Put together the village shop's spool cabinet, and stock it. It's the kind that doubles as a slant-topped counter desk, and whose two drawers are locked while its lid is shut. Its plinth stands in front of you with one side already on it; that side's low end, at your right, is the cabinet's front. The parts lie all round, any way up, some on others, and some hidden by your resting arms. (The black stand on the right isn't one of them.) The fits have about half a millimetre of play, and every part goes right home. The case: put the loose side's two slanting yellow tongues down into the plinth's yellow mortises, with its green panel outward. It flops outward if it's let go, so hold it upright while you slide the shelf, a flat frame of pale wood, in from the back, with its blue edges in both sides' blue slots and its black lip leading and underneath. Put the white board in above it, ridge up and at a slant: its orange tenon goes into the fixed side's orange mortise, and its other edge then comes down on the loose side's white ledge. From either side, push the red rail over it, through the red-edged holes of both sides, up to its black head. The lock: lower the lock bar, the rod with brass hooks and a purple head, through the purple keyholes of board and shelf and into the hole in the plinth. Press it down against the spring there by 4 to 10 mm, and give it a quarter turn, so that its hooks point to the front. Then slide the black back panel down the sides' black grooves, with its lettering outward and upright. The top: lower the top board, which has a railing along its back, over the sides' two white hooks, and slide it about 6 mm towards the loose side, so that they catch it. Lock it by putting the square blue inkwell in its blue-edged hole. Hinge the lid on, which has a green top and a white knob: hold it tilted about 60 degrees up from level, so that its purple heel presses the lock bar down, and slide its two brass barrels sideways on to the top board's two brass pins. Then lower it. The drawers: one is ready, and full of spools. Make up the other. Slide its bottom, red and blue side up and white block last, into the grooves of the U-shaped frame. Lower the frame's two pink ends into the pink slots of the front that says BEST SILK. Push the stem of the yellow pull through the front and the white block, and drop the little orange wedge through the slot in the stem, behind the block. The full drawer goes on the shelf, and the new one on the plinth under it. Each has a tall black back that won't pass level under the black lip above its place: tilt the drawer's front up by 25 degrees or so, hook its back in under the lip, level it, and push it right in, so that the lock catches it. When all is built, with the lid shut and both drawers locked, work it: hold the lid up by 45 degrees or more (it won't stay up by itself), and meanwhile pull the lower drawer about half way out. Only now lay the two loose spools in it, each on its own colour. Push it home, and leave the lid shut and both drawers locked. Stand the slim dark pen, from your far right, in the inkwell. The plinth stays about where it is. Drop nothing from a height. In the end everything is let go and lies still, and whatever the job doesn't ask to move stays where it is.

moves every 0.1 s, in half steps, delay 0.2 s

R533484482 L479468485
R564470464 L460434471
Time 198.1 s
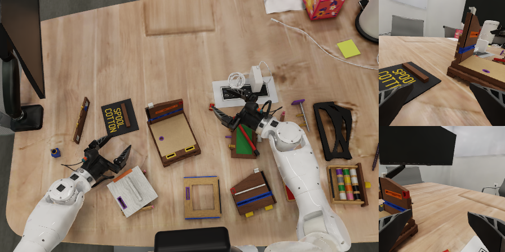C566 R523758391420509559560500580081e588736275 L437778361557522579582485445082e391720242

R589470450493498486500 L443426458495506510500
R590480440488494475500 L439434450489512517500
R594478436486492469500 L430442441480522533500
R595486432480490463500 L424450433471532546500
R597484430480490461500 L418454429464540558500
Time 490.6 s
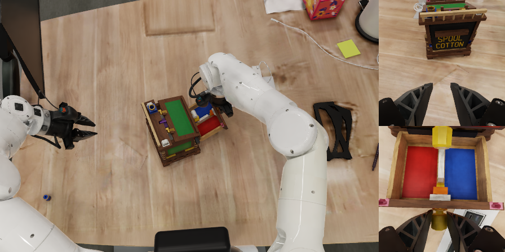C566 R526766386510599504461500592020e558673321 L423746357563576517526500404026e405648287

R496500498
R496500498
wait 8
R496498500
R492498499
R492496497
R492494497
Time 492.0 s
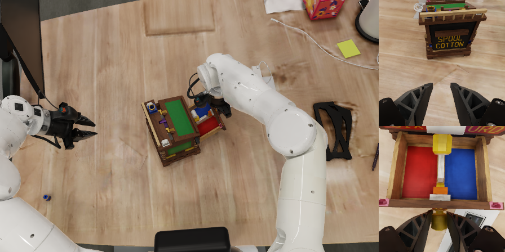C566 R524766385509599504461500592020e557673321 L423746357563576517526500404026e405648287

R494492498500500502490
R494492498
R498496500
hold
hold
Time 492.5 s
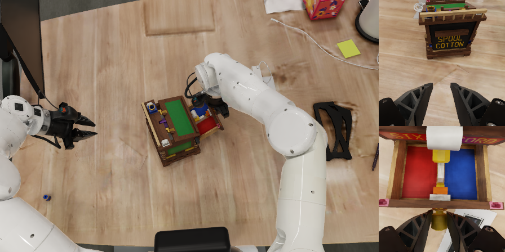C566 R522765385509600504460500592020e557672321 L423746357563576517526500404026e405648287

hold
R502506498497500508490
R502514498493502516490
R504520498491502519490
R504522500493502520490
R506524500493502520490
R504522500493502518490
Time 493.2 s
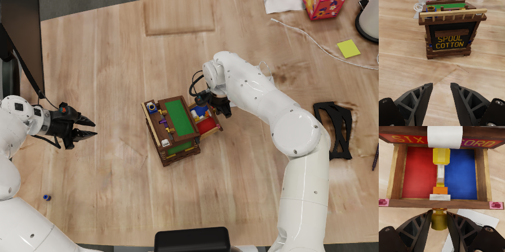C566 R522767384498600500460500592020e560675321 L423746357563576517526500404026e405648287

R502522500493502518490
R502524500491500519490
R502524500491500519490
R500524498493502518490
R498524498493502518490
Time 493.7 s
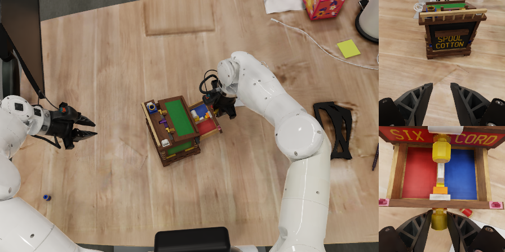C566 R522772384483598493460499592020e563681321 L423746357563576517526500404026e405648287

R496526498491502519490
R492524496493502516490
R484520493495500514490
R488512493496500508490
R498506498
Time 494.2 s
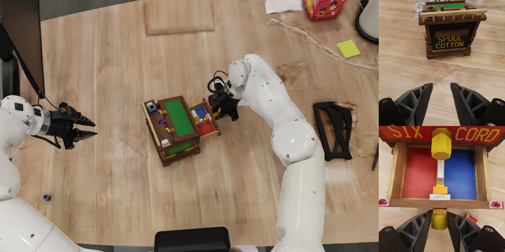C566 R521777384468594487461499592020e562689321 L423746357563576517526500404026e405648287

hold
hold
hold
hold
R488504493
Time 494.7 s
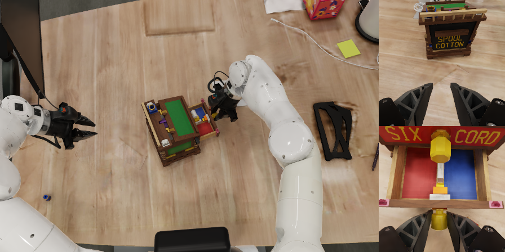C566 R519778383464592486461499592020e561691321 L423746357563576517526500404026e405648287

R477504488500500502490
R471502486
R473500488500500504490
R471500488
R473502488498500504490
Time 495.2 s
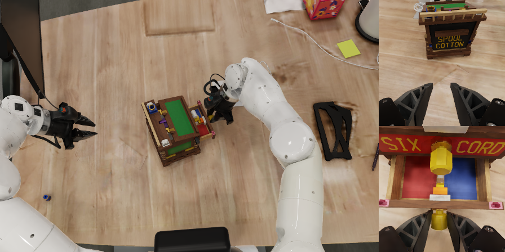C566 R515779381463592486462499592020e561691321 L423746357563576517526500404026e405648287

R471502486
R475504486
R485502491
R488502493
R490502493
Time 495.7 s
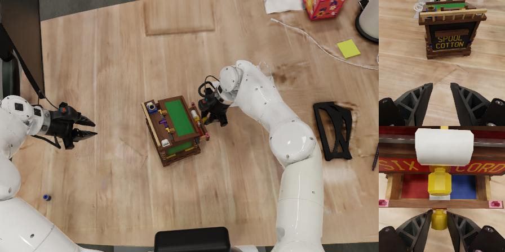C566 R511779380462591485463499593020e561690321 L423746357563576517526500404026e405648287

R490502493
R492502494
R492502494
R492502494
R492502494
R492502494
R492502494
R492502494
R492502494
R492502496
R492502496
R492502496500498496490
R494500496503500492490
R492500496503498490490
R492500494503498488490
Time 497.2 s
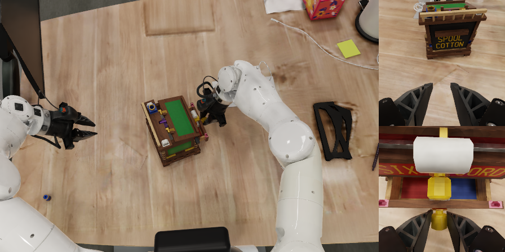C566 R510779379463592486463499593020e561690321 L423746357563576517526500404026e405648287

R494498496505498488490
R492498496505498488490
R486500493502498494490
R485502491
R485502491
